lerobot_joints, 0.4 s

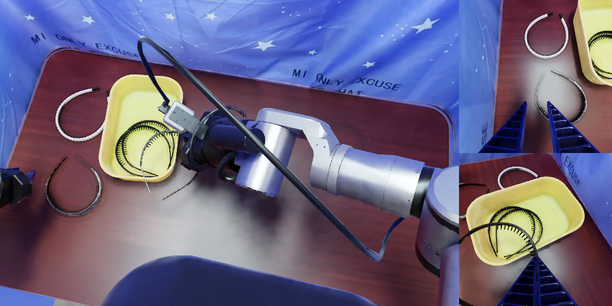R joints -80 -28 88 -84 -60 28 -76, 413 143 103, 26 65 -71, 95 -30 8, 4. L joints 31 41 24 -130 47 63 84, 269 430 119, 56 4 -83, 6 -100 0, 32. Camera 141 -9 878, 31 7 -95, 21 -98 0
{"right_j1.pos": -79.9, "right_j2.pos": -28.0, "right_j3.pos": 87.6, "right_j4.pos": -83.6, "right_j5.pos": -60.0, "right_j6.pos": 27.9, "right_j7.pos": -76.4, "right_grip.pos": 4, "left_j1.pos": 31.0, "left_j2.pos": 40.7, "left_j3.pos": 24.5, "left_j4.pos": -130.1, "left_j5.pos": 47.2, "left_j6.pos": 63.5, "left_j7.pos": 83.9, "left_grip.pos": 31}

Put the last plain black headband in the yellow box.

{"right_j1.pos": -74.8, "right_j2.pos": -16.3, "right_j3.pos": 82.1, "right_j4.pos": -70.6, "right_j5.pos": -43.6, "right_j6.pos": 27.6, "right_j7.pos": -66.1, "right_grip.pos": 0, "left_j1.pos": 31.0, "left_j2.pos": 40.7, "left_j3.pos": 24.5, "left_j4.pos": -130.1, "left_j5.pos": 47.2, "left_j6.pos": 63.5, "left_j7.pos": 83.9, "left_grip.pos": 31}
